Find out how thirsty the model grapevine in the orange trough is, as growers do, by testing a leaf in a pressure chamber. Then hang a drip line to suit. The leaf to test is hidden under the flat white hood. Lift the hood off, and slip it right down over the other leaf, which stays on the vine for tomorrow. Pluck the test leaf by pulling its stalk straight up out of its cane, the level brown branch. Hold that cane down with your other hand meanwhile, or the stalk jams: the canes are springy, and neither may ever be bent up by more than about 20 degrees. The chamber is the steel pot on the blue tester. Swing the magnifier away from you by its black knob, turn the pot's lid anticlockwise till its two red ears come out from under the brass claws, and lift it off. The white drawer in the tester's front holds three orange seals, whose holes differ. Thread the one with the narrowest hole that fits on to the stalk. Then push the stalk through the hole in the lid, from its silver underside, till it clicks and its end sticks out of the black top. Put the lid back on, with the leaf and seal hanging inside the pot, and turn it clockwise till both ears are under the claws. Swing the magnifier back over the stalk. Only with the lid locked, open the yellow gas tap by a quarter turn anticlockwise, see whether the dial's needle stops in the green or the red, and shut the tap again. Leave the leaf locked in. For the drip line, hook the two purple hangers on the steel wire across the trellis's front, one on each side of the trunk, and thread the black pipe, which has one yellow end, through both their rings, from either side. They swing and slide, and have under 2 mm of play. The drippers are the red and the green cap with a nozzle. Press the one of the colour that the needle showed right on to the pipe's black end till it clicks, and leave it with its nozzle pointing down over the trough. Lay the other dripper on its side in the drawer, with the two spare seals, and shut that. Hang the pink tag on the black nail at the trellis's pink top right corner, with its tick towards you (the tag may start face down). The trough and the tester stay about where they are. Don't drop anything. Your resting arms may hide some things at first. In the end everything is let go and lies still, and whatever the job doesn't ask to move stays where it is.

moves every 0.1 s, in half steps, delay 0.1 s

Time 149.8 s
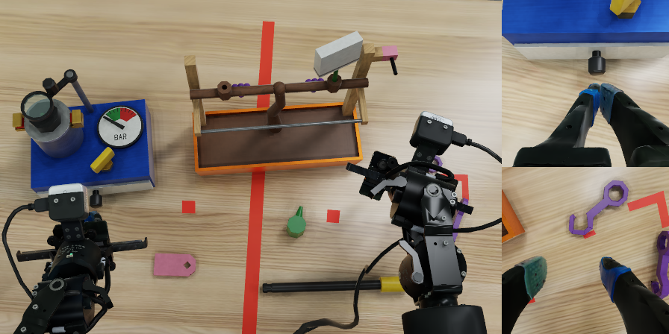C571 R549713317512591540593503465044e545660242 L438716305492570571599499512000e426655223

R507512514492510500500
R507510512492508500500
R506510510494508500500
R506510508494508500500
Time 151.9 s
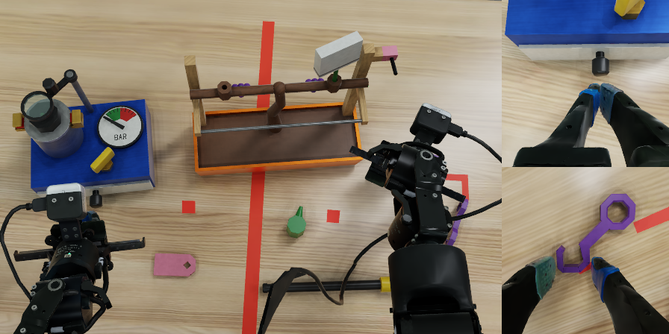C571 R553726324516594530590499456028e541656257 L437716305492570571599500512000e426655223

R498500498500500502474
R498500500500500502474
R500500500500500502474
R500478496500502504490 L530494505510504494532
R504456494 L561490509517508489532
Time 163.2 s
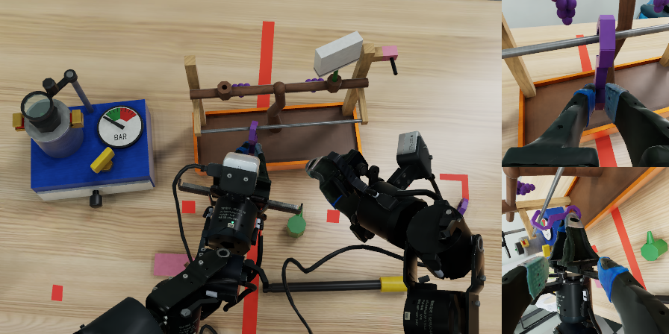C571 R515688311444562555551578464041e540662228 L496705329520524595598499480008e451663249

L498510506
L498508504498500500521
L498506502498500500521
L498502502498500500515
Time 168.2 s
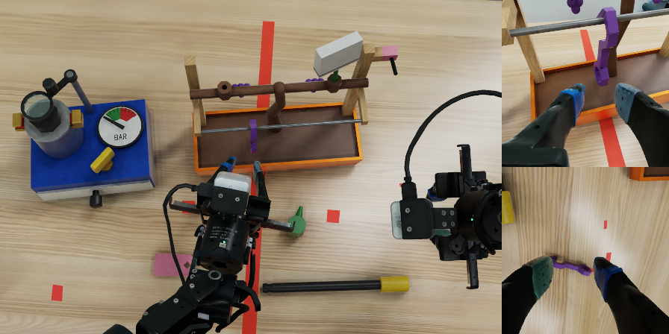C571 R555698300481595524492474596033e581623243 L493704323519524595598499481028e449664241

R514522501505472478500
R512522503505472478500
R512522503507470480500
R512522503507470480500
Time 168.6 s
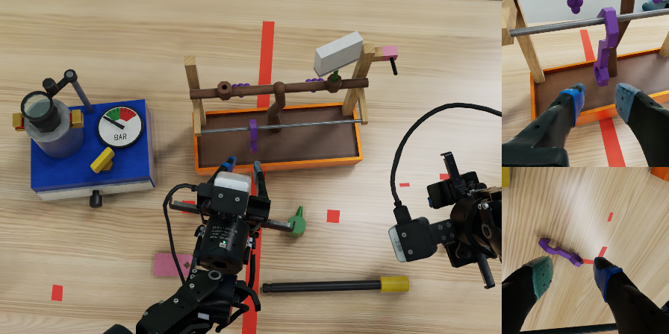C571 R559703301493596526466473590033e581624244 L493704323519524595598499481028e449664241

R508524502505472480500
R506524502505472480500e492522500
R510526498505472480500e494524494
R506520494500486490500
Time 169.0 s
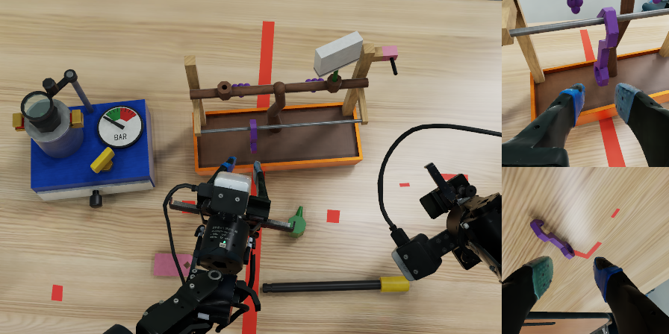C571 R562707302504595531443477579033e580626245 L493704323519524595598499481028e449664241

R504516496502486492500
R506514504505482488500
R508516500501482486500
R502510500500490494500
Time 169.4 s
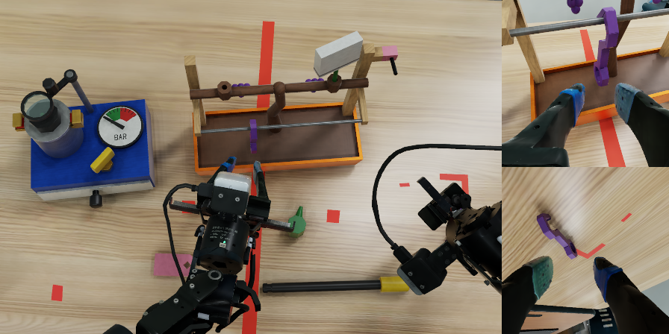C571 R564710301509594533432482571033e579628245 L493704323519524595598499481028e449664241

R502508500502492494500e496518490
R504510504504488490500e493520488
R504516498502488490500
R506514498502486490500
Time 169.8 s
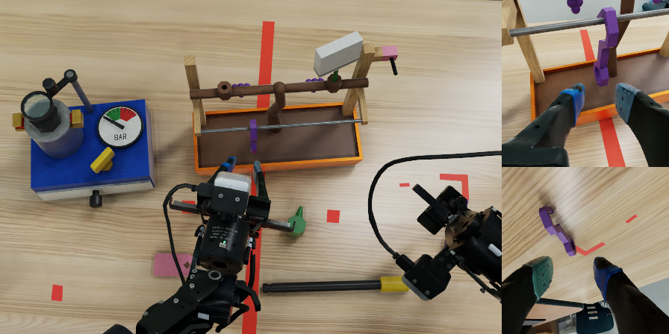C571 R566711302513592536425486564033e578630244 L493704323519524595598499481028e449664241

R502508500502492496500
R498506498
R496504500
R496504498
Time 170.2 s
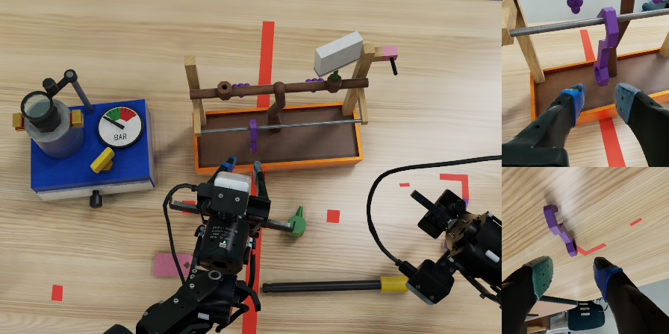C571 R567712302515591538421488561033e578630244 L493704323519524595598499481028e449664241

R496504498
R496504498
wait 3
R506506500502490492500
R510512502503482486500 L502500500
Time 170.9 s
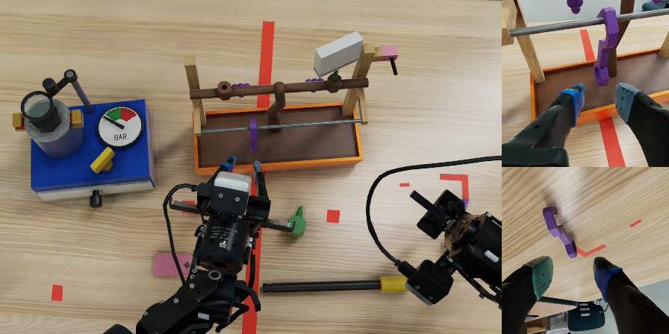C571 R567713302515591538420488559033e578631244 L493704323519524595598499481028e449664241

R512514499503482484500 L502500500
R508508502504490492500
R506506502504490492500e495512488
R510508502503486488500e495514488
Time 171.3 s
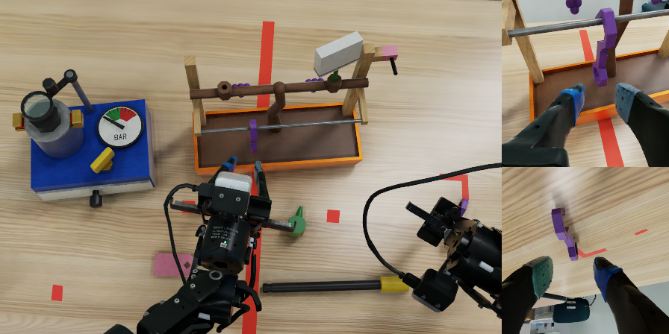C571 R568715302518589542414494550033e577632244 L493704323519524595598499481028e449664241

R510512498502488490500
R510510502503488488500
R506506502502492492500
hold
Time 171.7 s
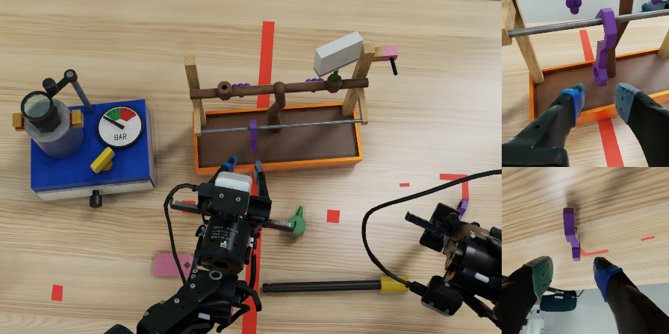C571 R570717302521587545409500542033e577634243 L493704323519524595598499481028e449664241

hold
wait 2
R507516514
R511534523502498500500
R511536523
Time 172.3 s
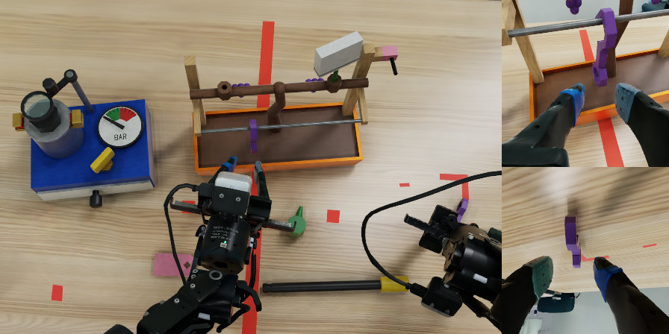C571 R570720303521587545409500541033e576635244 L493704323519524595598499481028e449664241

R513530519
R509514512500500500467
R504502504500500500467
R504498502500500500482
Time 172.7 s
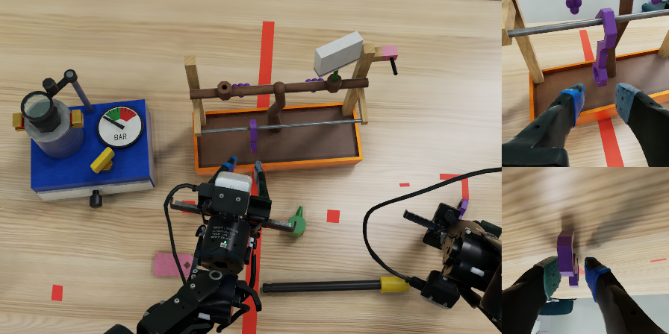C571 R572725305520587546409500541013e572639247 L493704323519524595598499481028e449664241

R502498502500500500494
R502498504500500500494
R502498502500500500494
R504468502500502500494 L475494489492504502500
